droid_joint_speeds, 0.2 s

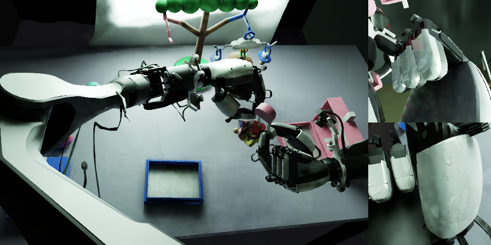R joints -62 -60 58 122 -63 9, 323 -58 164, 75 62 20, 58 -78 25, 9, tips 15 89 76, 15 53 79, 21 74 13, 40 72 5, 56 71 -7. L joints 34 -77 82 49 -50 -18, 368 -40 164, -71 -65 -28, 59 -76 27, 0, tips 27 -82 73, 27 -55 75, 20 -73 15, 36 -72 4, 53 -71 -8. Camera -5 209 702, 54 -14 -83, -9 -99 11

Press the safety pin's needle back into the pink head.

[0.02, 0.01, -0.01, -0.01, 0.02, 0.02, 1.00, 0.000, 0.000, 0.000, 0.000, 0.000, 0.000, 0.000, 0.000, 0.000, 0.000, 0.000, 0.000, 0.000, 0.000, 0.000, 0.03, -0.07, 0.15, 0.04, -0.07, -0.07, 1.00, 0.000, 0.000, 0.000, 0.000, 0.000, 0.000, 0.000, 0.000, 0.000, 0.000, 0.000, 0.000, 0.000, 0.000, 0.000]
